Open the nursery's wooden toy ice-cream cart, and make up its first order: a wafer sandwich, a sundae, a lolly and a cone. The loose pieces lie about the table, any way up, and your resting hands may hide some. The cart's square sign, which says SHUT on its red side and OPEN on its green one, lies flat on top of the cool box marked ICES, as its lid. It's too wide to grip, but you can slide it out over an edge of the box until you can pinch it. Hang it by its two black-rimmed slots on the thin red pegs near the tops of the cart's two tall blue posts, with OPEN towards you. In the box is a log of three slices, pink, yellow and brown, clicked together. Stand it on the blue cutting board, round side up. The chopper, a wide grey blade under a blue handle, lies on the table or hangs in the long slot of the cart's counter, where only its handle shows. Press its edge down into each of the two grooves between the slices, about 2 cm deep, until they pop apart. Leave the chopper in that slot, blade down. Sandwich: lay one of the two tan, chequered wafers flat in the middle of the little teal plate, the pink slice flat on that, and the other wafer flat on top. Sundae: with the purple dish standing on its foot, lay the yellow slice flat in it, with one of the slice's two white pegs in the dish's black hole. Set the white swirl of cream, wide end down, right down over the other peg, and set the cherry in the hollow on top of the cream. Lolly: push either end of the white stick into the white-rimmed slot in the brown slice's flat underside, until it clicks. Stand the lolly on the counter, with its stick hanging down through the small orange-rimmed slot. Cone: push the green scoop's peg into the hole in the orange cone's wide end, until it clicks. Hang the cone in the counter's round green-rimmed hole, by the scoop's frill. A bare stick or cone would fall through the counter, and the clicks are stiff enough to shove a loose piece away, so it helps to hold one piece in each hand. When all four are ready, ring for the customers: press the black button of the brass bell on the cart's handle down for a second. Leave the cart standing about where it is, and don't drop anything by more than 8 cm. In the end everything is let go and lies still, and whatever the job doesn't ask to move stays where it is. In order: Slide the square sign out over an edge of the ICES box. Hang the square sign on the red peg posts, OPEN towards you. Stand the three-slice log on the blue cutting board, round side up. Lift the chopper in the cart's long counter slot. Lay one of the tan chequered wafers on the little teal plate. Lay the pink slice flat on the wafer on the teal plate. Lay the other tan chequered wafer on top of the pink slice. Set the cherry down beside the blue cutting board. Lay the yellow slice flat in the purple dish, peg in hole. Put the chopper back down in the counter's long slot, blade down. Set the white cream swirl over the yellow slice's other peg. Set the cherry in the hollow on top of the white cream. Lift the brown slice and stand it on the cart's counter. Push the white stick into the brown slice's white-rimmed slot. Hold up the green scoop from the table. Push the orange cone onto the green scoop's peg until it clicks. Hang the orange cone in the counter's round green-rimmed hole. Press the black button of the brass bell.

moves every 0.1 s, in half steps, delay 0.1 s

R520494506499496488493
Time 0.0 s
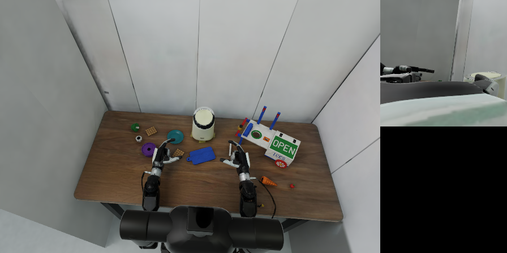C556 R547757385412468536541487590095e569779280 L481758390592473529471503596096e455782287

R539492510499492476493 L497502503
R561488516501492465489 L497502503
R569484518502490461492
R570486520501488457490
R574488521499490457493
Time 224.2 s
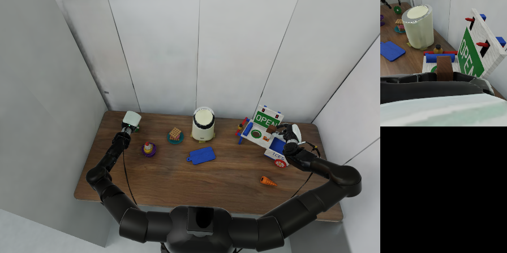C556 R609744408433554552559496581023e633683319 L421775438487595528531478592060e403731338

R497498503e490482510 L491510504496494499500
R498498502e488480513 L491510504496494499500
R498496502 L491510504496494499500
R499496504 L495508503
hold
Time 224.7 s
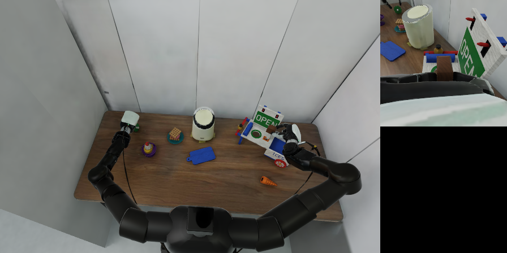C556 R609744408433554552559496581023e632681320 L418777439486596525526480594060e405731339

L504502499
L506502499
L506502499
L504502499
hold
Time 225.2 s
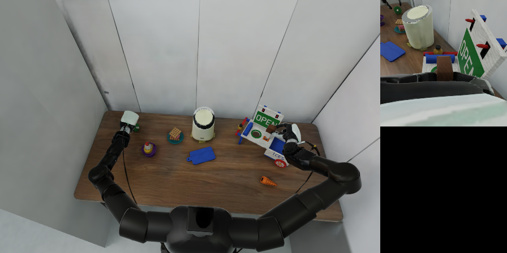C556 R609744408433553552559496581023e632681320 L418777439486596524526480595061e405731340

hold
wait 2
R499508494500498502490
R498516488501498504490
R495520485501498506490
R494522483501498506490
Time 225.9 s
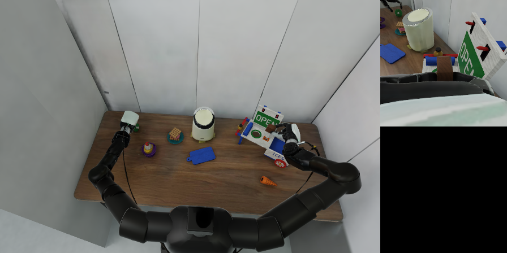C556 R608744408432551552559495581023e632682320 L418777439486596524526480595061e405731340

R498522490
R502522500
R503516503
R503508505
R503508505
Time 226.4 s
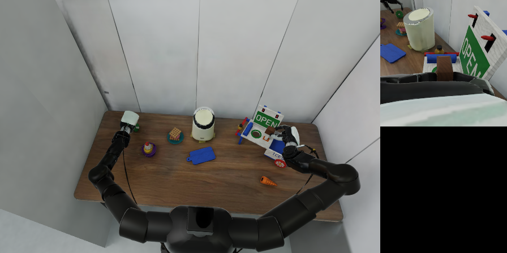C556 R608747407430549553559496581023e632684320 L418777439486596524526480595061e405731340

R503508505
R503504505
R503502505500496500490
R503502503
hold
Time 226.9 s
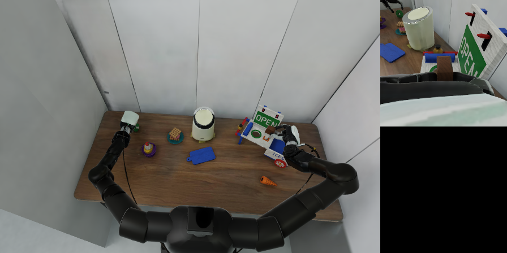C556 R609748409430549552558497582023e632684321 L418777439486596524526480595061e405731340

R500506500
R500512498
R499516496
R499520496
R499520494
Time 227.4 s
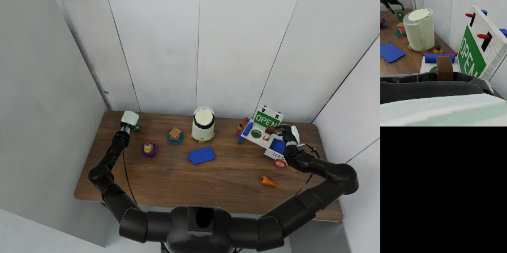C556 R609748409429547552557496582023e632685321 L418777439486596524526480595061e405731340

R499518494
R501518494
R501516494
R501518494
R501516494
R501514494
R501514494
R499512494
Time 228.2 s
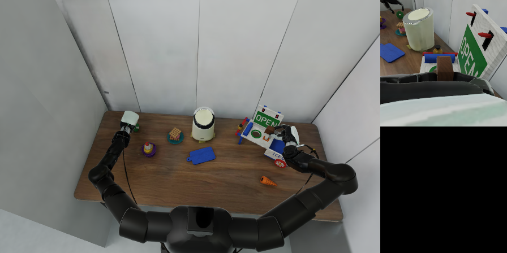C556 R609750409429548552557496582023e632686322 L418777439486596524526480595061e405731340

hold
R498496502
R500496502
hold
R500516500502502502490 L502504502494500509500
R500536498 L503506505486502521500
R499550496 L508504510484504530500
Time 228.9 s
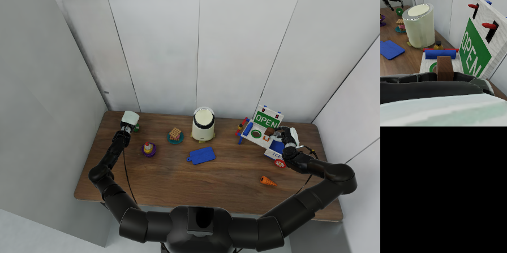C556 R609752408430548552558496582023e632687322 L418778439483596520526485595061e406731341

R499550496 L509500514484506530500
R500532498500502502490 L507498513490504521500
R500522498 L502506510493502516500
R502516500 L495516507493502514500
R502514500 L495522503492502512500
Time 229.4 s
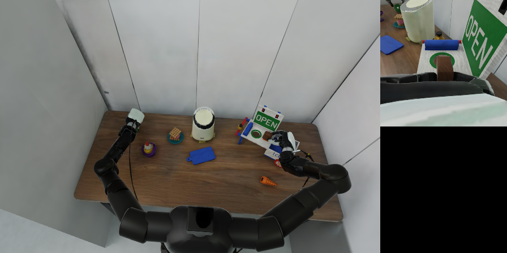C556 R609760408430548552558496581023e631693324 L420780441466593512531500595061e411727347

R500508502 L497518503497500507500
L494514501
L494516499
L492516500
L494518499
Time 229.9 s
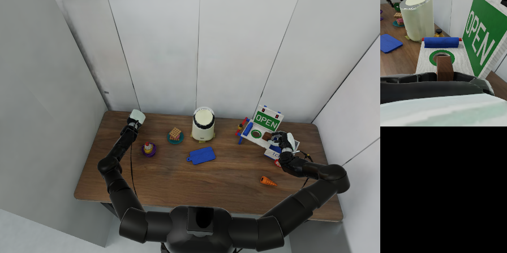C556 R609762408430548553558496581023e631694325 L420783442463592510531502595061e414728348

R500498500502502500522 L495516497498500500460
R500498500502502500522 L497510497498502500460
R500500500500500500515 L495506497500502502460
R498502500498500500505 L495504497500500502460
L495504497500500502460
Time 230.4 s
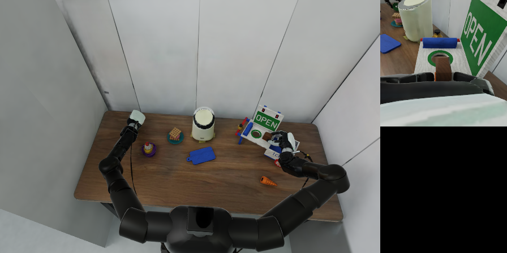C556 R609762408430548554559495581031e631694325 L419785442463592510531502595047e415729349

L495506497498500502460
L497506497
L497504497
L498502498
L498504498
L498504498
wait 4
R515480493 L502474498500498498490
R529462484502498500500 L502446498
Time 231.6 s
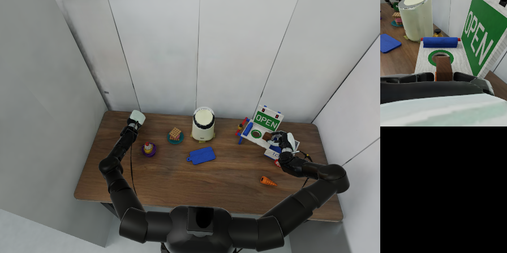C556 R609762408430548553559496581032e631693324 L419785442462592510531503595047e414729349

R538454469502498498500 L523442495496498491490
R544456458499500496500 L548448496492500483490
R526482441495498495508 L555456500494502483490
R509502428494496491508 L552464503497502486490
R502514422492494491506 L545472501495500487490
